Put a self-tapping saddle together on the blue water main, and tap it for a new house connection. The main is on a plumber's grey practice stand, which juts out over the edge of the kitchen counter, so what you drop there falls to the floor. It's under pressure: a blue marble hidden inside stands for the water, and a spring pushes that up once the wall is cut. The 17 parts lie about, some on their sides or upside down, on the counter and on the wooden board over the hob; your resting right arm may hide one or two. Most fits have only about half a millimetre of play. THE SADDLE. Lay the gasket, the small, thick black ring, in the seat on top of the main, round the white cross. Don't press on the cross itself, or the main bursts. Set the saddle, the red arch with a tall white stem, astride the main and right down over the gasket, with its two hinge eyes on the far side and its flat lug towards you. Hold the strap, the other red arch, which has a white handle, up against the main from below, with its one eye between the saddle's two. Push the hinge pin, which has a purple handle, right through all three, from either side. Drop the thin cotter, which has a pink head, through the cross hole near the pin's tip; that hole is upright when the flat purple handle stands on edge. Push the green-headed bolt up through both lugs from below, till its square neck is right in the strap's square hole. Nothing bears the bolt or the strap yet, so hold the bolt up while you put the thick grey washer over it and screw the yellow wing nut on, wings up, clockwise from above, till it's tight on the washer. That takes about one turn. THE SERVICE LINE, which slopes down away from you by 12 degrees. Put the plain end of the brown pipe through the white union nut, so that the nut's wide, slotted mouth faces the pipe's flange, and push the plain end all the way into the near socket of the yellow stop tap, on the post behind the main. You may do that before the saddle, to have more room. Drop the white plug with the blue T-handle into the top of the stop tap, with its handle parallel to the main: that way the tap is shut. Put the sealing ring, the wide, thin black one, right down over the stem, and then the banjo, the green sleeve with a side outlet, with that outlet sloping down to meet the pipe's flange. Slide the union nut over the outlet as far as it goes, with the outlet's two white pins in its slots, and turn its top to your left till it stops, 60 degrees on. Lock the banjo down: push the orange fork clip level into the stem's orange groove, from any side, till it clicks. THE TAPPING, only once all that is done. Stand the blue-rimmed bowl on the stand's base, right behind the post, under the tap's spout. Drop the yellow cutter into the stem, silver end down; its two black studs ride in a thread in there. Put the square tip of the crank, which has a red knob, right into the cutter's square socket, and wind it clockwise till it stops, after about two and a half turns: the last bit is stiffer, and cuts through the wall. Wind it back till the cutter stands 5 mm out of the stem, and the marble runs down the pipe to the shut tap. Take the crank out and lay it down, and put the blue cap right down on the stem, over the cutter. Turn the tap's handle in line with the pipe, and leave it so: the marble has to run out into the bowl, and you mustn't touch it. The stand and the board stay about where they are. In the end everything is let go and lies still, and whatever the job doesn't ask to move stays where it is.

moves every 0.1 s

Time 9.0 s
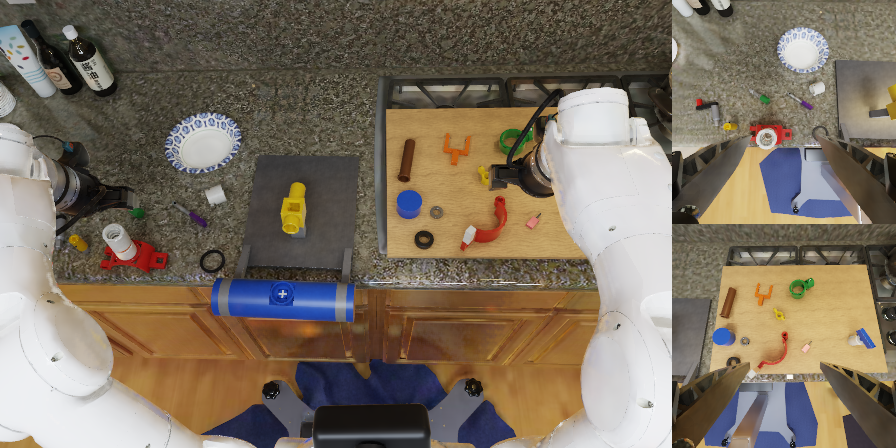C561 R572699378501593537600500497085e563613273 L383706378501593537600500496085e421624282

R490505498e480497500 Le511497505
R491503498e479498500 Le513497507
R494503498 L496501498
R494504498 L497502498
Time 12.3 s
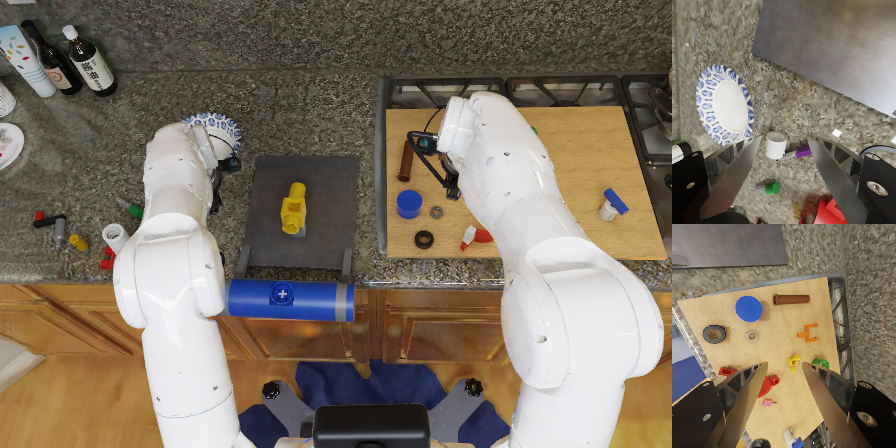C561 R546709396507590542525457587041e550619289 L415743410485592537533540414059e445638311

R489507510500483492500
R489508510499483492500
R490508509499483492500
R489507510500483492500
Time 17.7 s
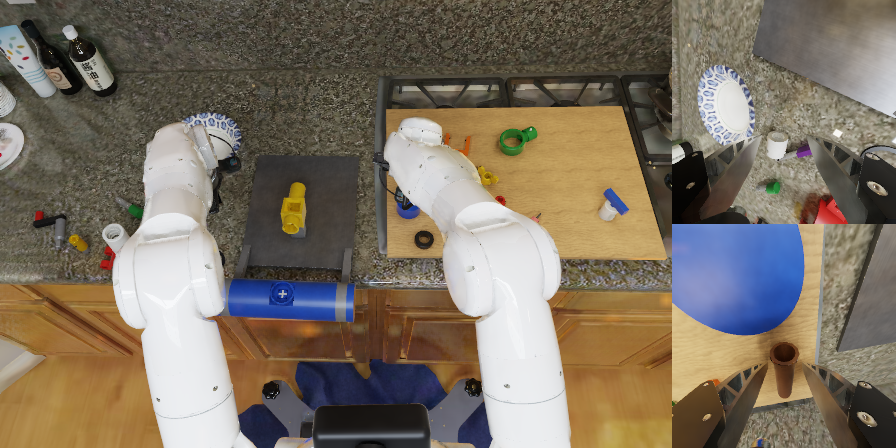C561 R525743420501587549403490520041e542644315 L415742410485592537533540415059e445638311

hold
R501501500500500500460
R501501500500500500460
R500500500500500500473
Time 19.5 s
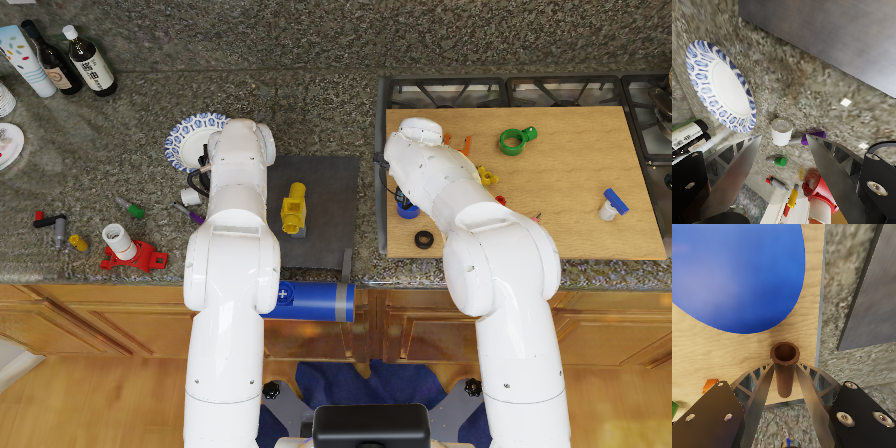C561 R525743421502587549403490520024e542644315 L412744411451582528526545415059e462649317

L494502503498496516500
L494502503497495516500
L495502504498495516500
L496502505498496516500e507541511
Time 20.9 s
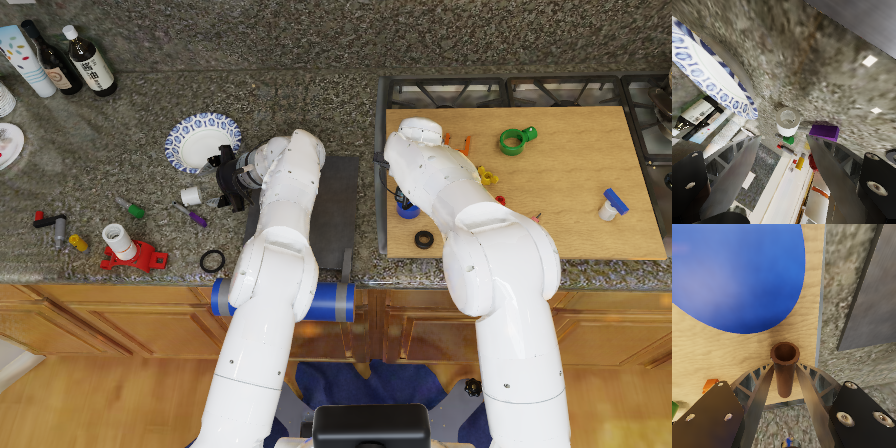C561 R525743421502587549403490520024e542644315 L407747413423561518518548414059e468673324

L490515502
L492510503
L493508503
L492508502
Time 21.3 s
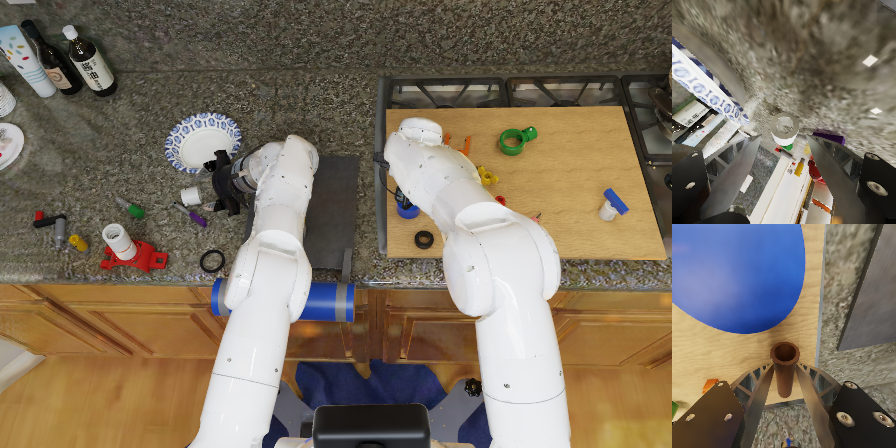C561 R525743421502587549403490520024e542644315 L404751413423562518519548414059e465677325

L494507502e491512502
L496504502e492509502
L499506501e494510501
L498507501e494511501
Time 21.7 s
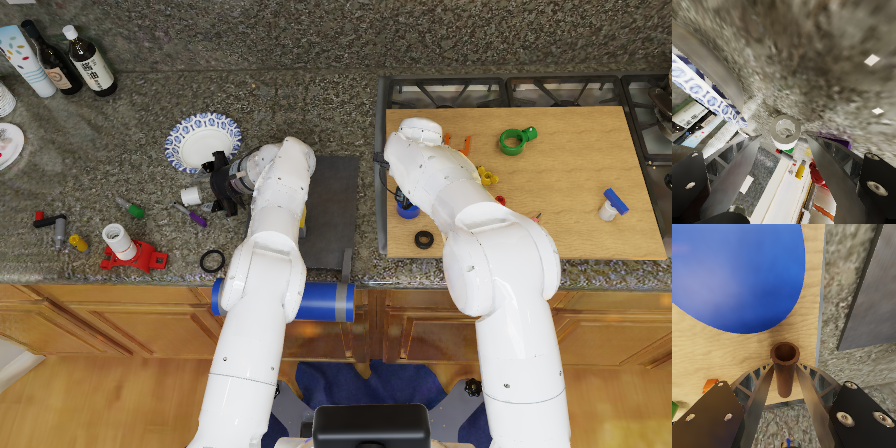C561 R525743421502587549403490520024e542644315 L402753414423561519518549414059e463680325

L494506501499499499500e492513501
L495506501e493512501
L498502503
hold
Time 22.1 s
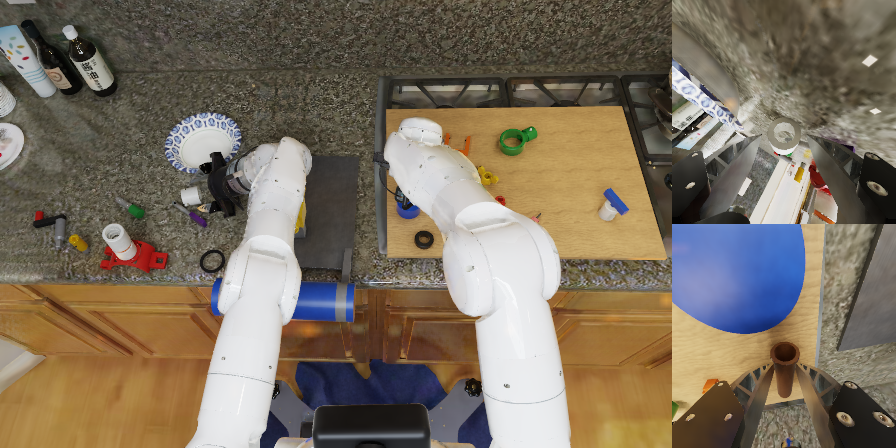C561 R525743421502587549403490520024e542644315 L401754414423562517519548414059e461683326

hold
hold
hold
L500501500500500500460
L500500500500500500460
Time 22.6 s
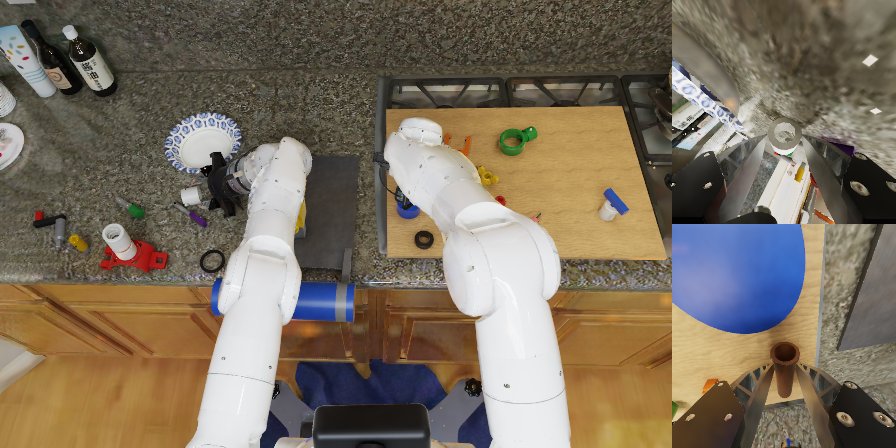C561 R525743421502587549403490520024e542644315 L401754414423562517519548414043e461683326

L500500500500500500460
L500500500500500500460
L500500500500500500460
L500500500500500500460
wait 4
R500489500 L500486499
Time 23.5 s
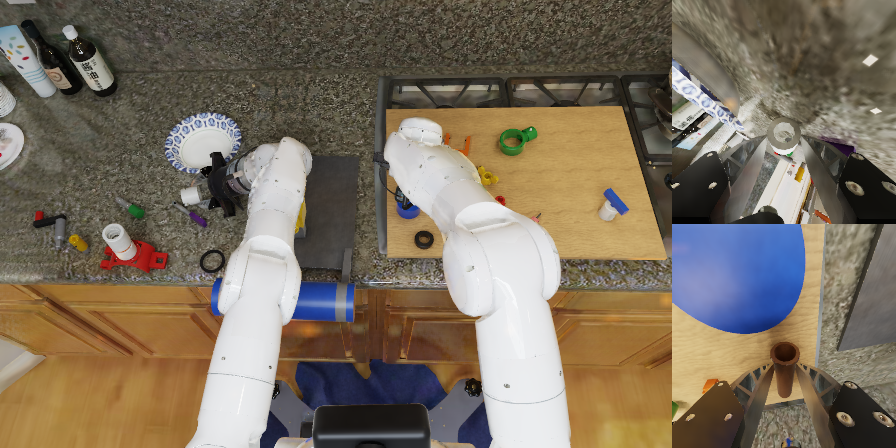C561 R525743420502587549403490520024e542643315 L400754414423562517519548414041e462681325

R500478499 L500471499
R498472499501497501490 L500464497504502496490
R496473497501495501490 L499470491507503493490
R495479492501493502490 L497475479509502489490
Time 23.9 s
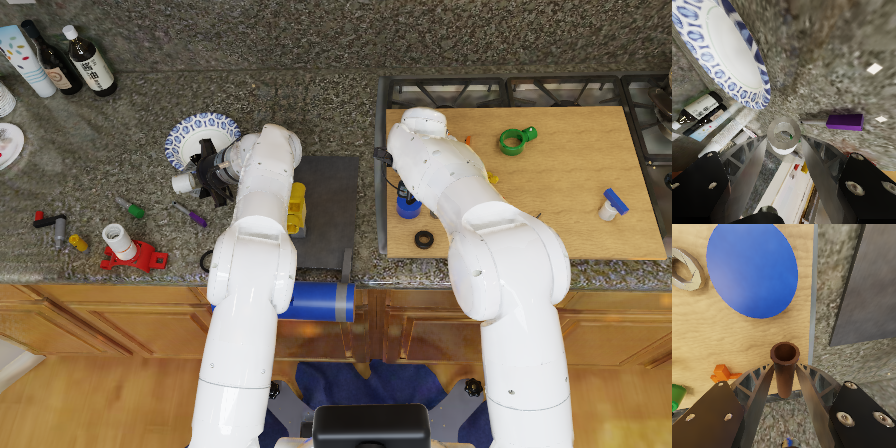C561 R524736418499587548402490515024e543639312 L400740413428565525520554418041e462659321

R492480490501490502490 L498481474510503487490
R491484487501488502490 L498479474511504486490
R490486486502487503490 L500481474511504486490
R490487484501486503490 L498480474511504486490
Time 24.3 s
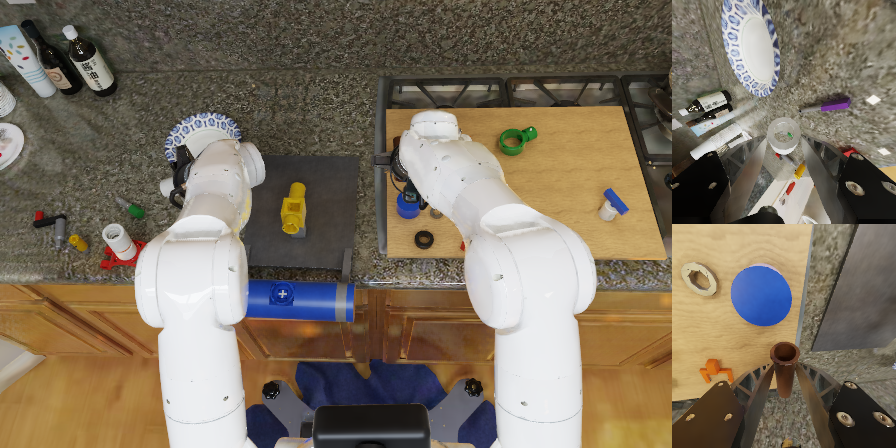C561 R521731412488587548401488497024e546633307 L399731405444571542527563427041e452633306

R491487484501487503490 L499480476512504486490
R489486484502487503490 L499479477512504486490
R489487484502486503490 L499478477512504486490e459474451
R489487484501486503490 L497478478511503486490e459481450
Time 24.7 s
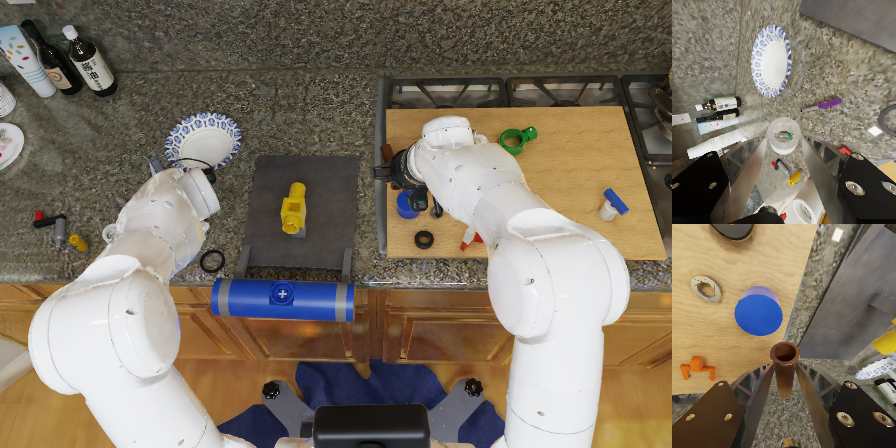C561 R517728405475586545404485477024e552628303 L399721397461572558536569438041e437621287

R490487485501486503490 L499479479510503485490
R489486484502486503490 L500478480510504485490
R490486484502487503490 L499478481509503486490
R489487484501486503490 L502480482507503485490
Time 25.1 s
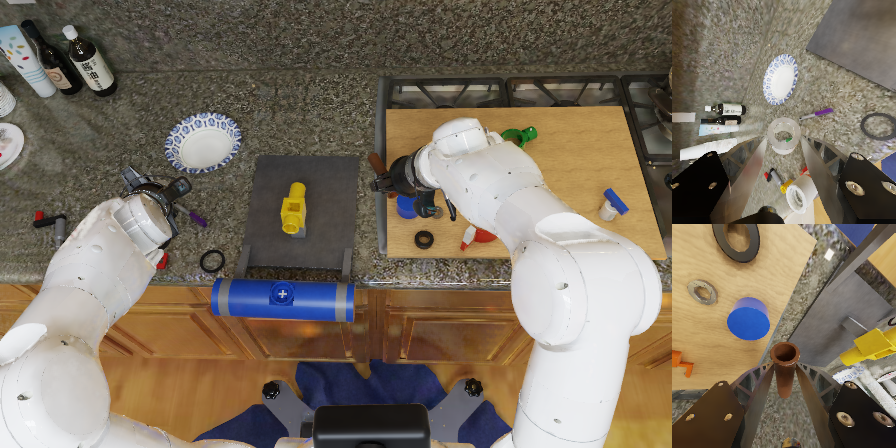C561 R513725398464585539411482458024e557626300 L400712390481569569547569445041e425618268

R489487485502486503490 L505480484506504484490
R489486485502486503490 L508481486504504484490
R489486484501486503490 L511483488501504484490
R489486485502486503490 L514485492498503483490
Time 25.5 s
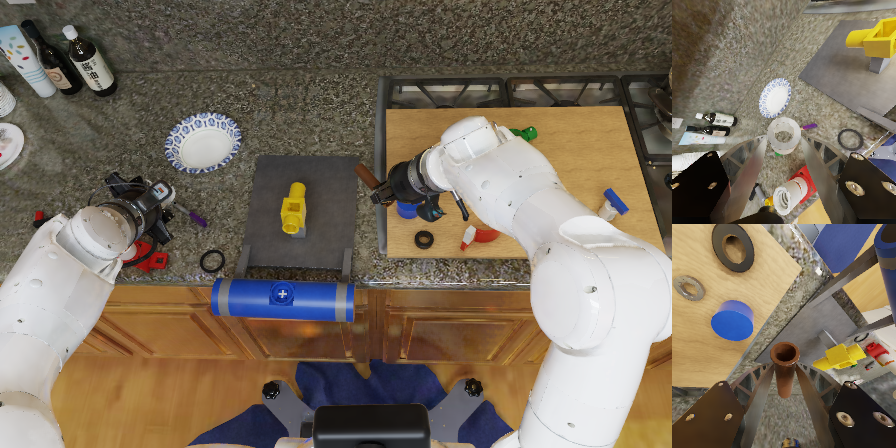C561 R509722390454583531422479440024e562625299 L406706385502570572559557443041e417620257

R489486486502486503490 L515486495497502482490e482511491
R489486485502486503490 L517490496496501482490e482511496
R489486486502486503490 L518491497496501482490
R490486485502487503490 L518493497495500483490
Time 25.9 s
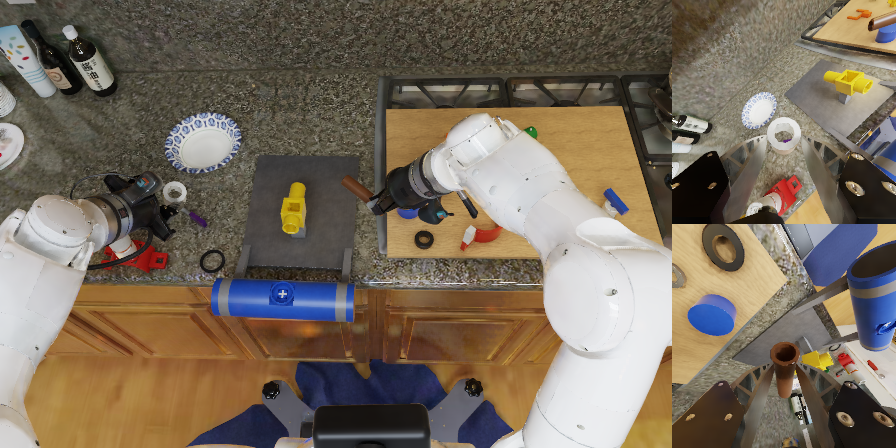C561 R505719383446581522437478426024e565625298 L414703382522571567570536438041e410624255

R490486485502487503490 L517496497494499483490
R490486485502486503490 L519497497494499483490
R489486486502486503490 L518498497494498483490
R489487486502486503490 L519499497494498482490
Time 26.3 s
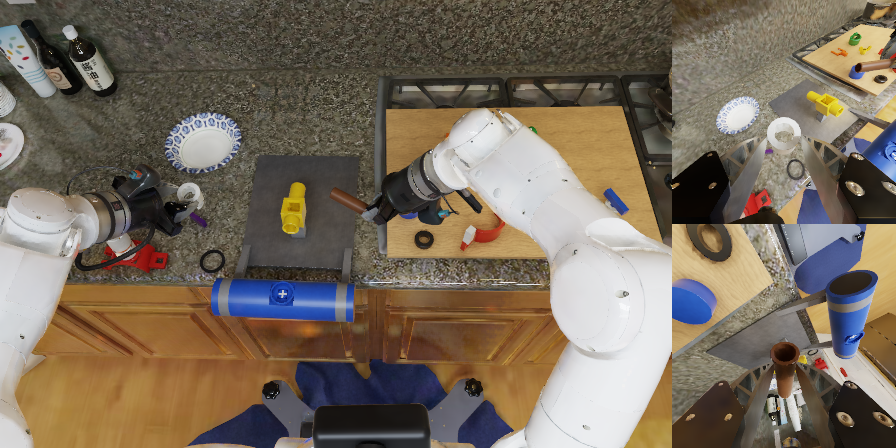C561 R501715376440579511454477414024e566626298 L422702381539569561577511438041e406628258

R489487485502486503490 L519499497493498482490
R490487485501486503490 L518500497493497483490
R490488486501486503490 L518500498493497483490e486514505
R489489488502488502490 L519501496493498483490e485516505
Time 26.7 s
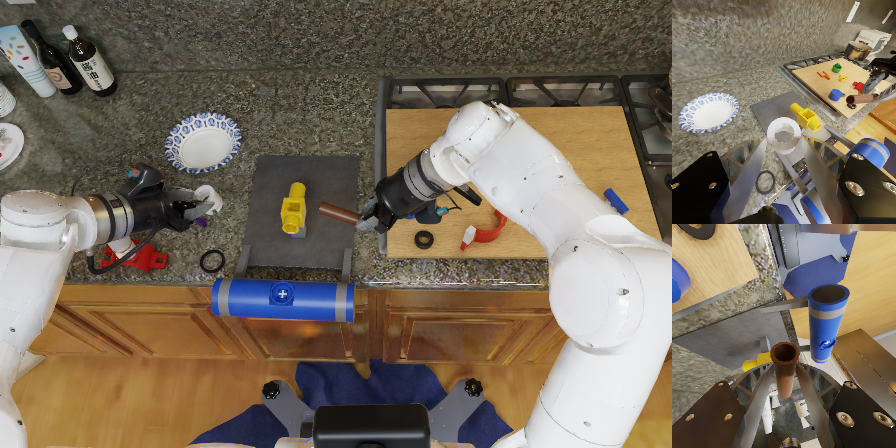C561 R498712369436577499473476407024e566627300 L430702379554563556579485441041e401633260

R488489489502489502490 L519500497493498482490
R485490493502492502490 L519500497493497482490
R484492498501494501490 L519502497493497483490
R490493499501497501490 L520501496493498483490
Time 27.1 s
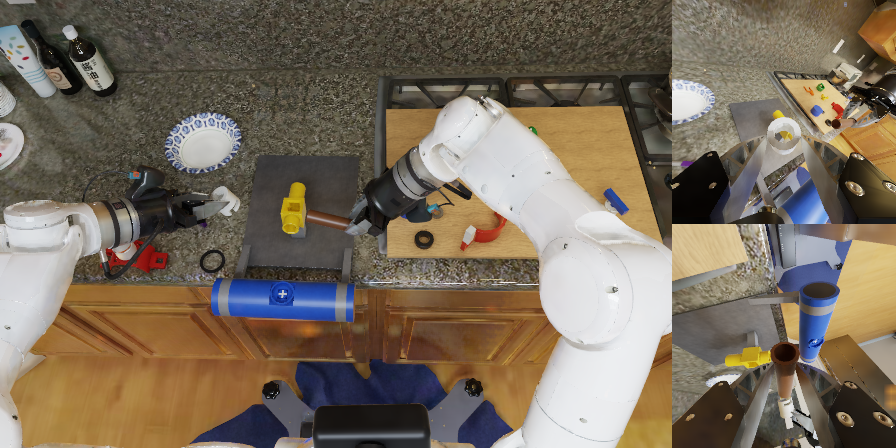C561 R493709366435576492483476405024e565628301 L438702378567552553574459447041e397638262

R496495501 L521502495492498482490
R499496502 L520502495492498482490
R499496502 L520502495492498482490
R499495502 L520502496493498482490
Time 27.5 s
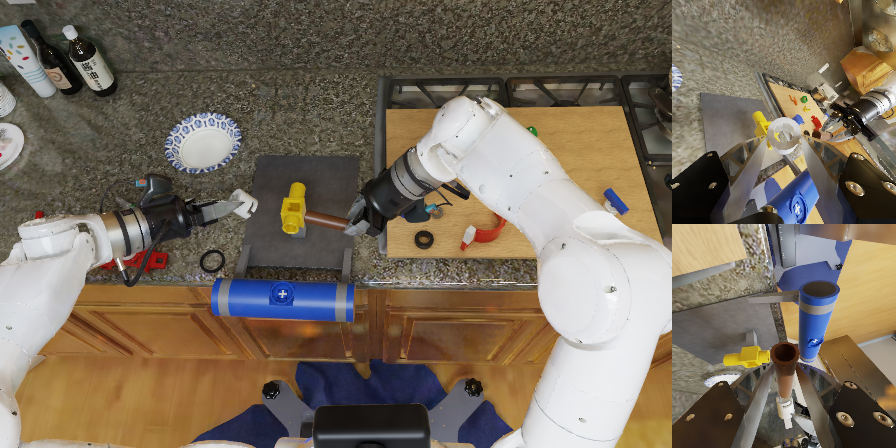C561 R492710366435576492483476404024e564628301 L446702377577538551562436455041e393644264

R499495502 L520502495493498483490e488520500
R499496502 L521502495492497483490e488520499
R499496502 L521501495492498482490
R499496502 L521502494492498482490
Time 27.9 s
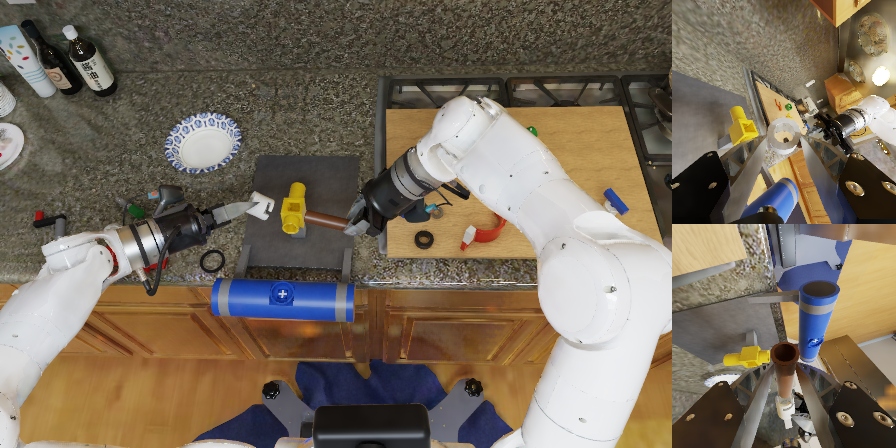C561 R492709366435576492483476404024e564628301 L454702375583523551544418464041e389652264

R499496502 L520502495492498482490
R499496502 L519502495493498484490
R499496501 L516503496494498487490
R500497501 L514501497496499489490
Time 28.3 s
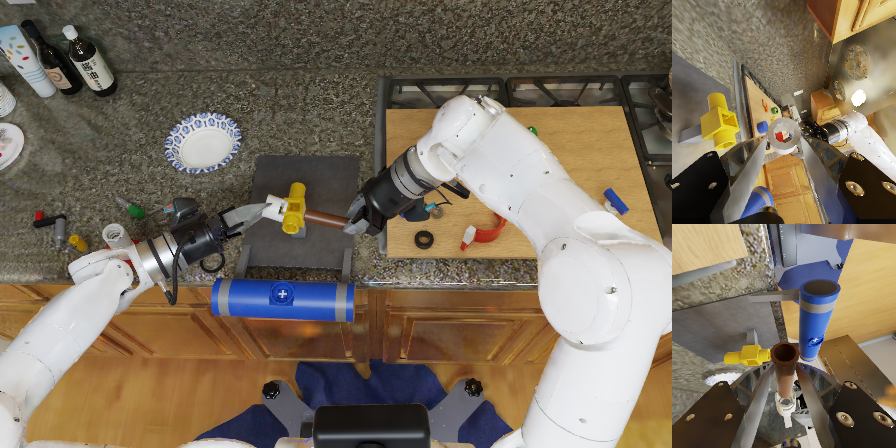C561 R492709366435576493483477404024e564628301 L461703374585509552526407473041e386658265

L508501498498500494490
L506500498498499495490
L507499499497499494490
L508502497496499493490
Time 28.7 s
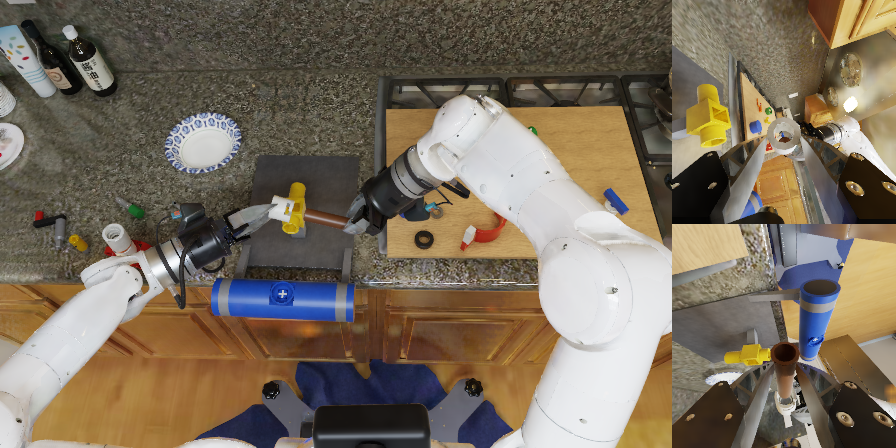C561 R492709366435576493483477404024e564628301 L464703373585503553518404477041e385661265

L508501498497499493490
L508501498497499493490e496514499
L506501499498500495490
L503500499
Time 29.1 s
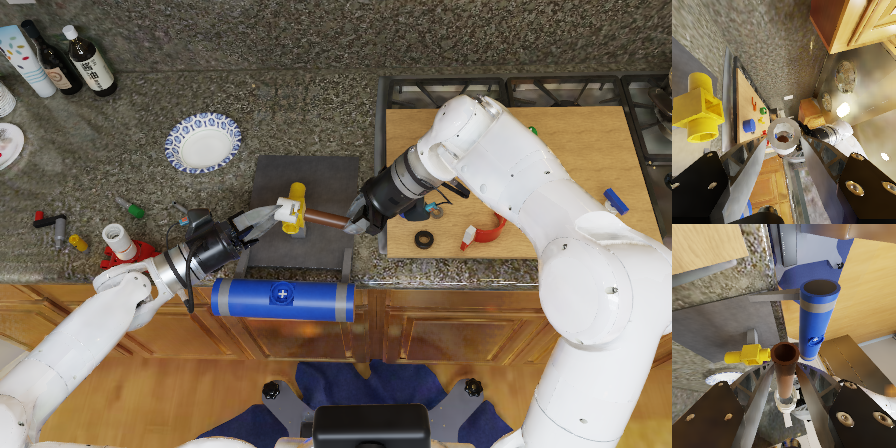C561 R492709366435576493483477404024e564628301 L466703373585498553510403480041e384665265

hold
hold
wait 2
R497499500500499500490
R494498500501498501490
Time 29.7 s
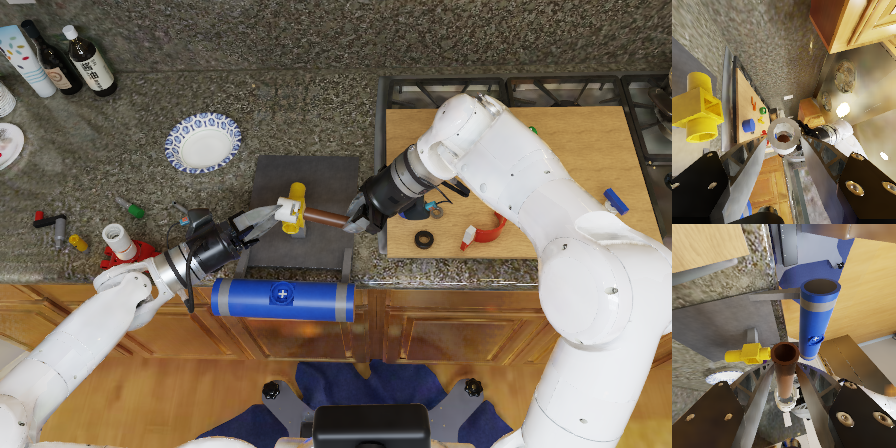C561 R492708366434575493484477404024e564628301 L466703373585498553510403480041e384666265

R491499501
R490500501
R489500501
R489500501
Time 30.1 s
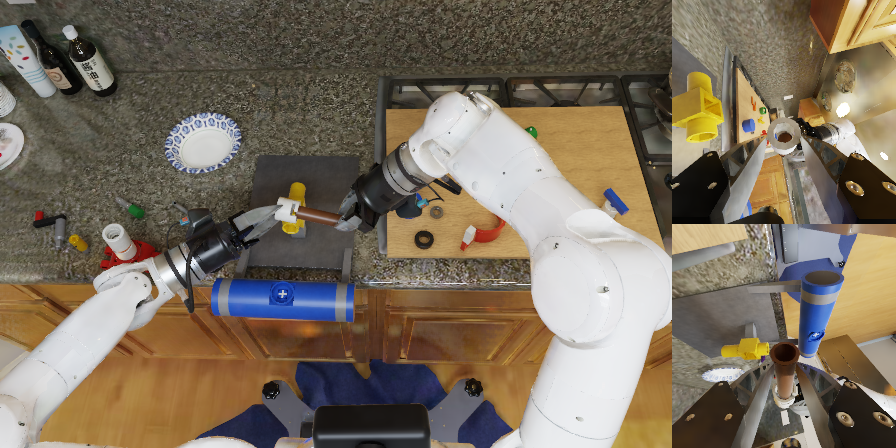C561 R488707367434575493485478404024e562628302 L466703373585498553510403480041e384666265

R490501501
R490500501
R491500501
R491500501
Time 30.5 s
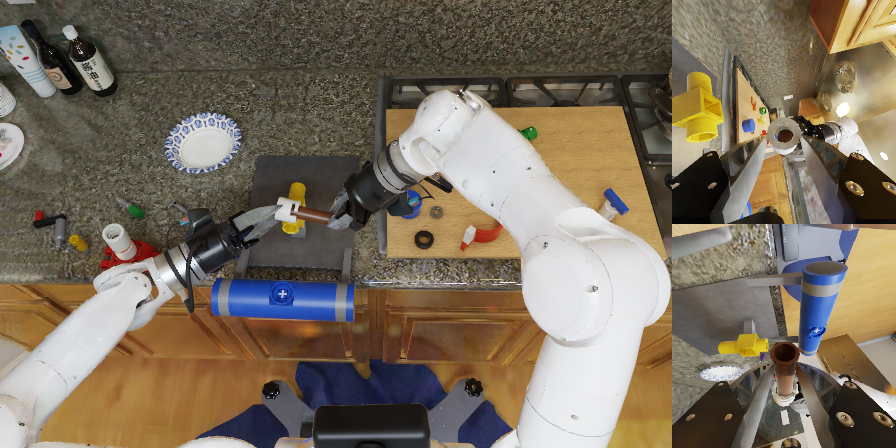C561 R484706368434575493485478404024e560628303 L466703373585498553510403480041e384666265

R493501501
R493501501
R493501501
R493501501
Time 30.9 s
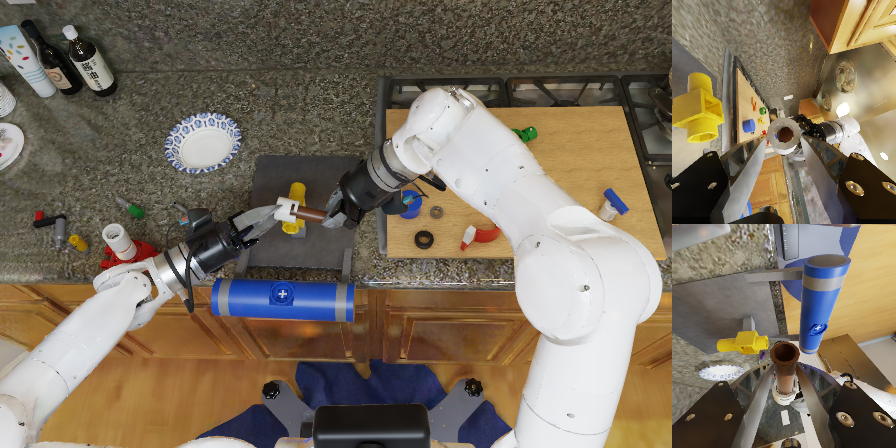C561 R482706368434575493485478404024e559629303 L466703373584498553510403480041e384666265

R495501500
R496501499 L502500499
R497500499
hold
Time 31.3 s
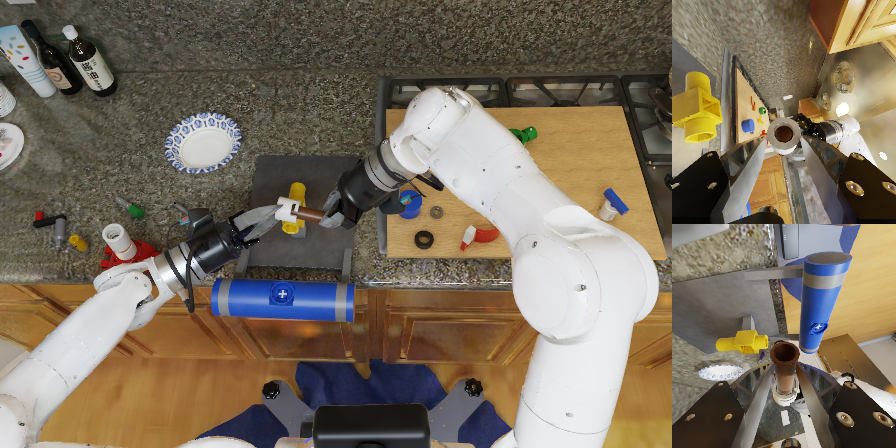C561 R481706368434575493485478404024e558629304 L466703373585498553510403480041e384666265

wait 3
R494500500
R489499501
R488499502
R490499502
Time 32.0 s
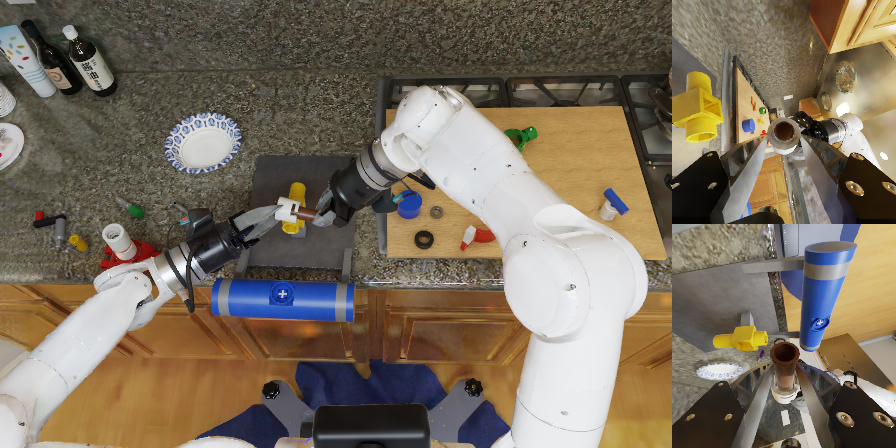C561 R478706369434575493485478404024e556630304 L466703373585498553510403480041e384666265

R492499501
R492499501
R492499501
R492499501
